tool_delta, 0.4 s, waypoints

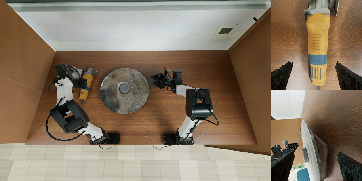R 133 815 411, -84 37 39, 34 93 -16, 77. L -409 776 366, -8 93 37, 98 13 -12, 81. Camera 897, -1 93 37, 100 1 0

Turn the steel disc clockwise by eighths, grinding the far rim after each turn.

done
